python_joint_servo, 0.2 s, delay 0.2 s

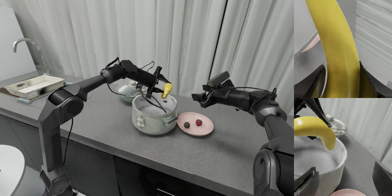R joints -4 89 -78 80 57 -102, 407 -136 252, 58 78 -25, 81 -53 23, 63. L joints -17 104 -105 -46 49 -61, 442 12 232, 47 -74 -48, 58 -15 80, 39. Camera -156 -119 517, 81 31 -49, 36 -93 0
right.servo_j([-0.070, 1.550, -1.370, 1.396, 0.999, -1.776])
right.gripper.move(0.063)
left.servo_j([-0.302, 1.810, -1.837, -0.810, 0.856, -1.063])
left.gripper.move(0.039)

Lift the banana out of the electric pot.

right.gripper.move(0.064)
left.servo_j([-0.276, 1.792, -1.805, -1.034, 0.820, -1.267])
left.gripper.move(0.032)
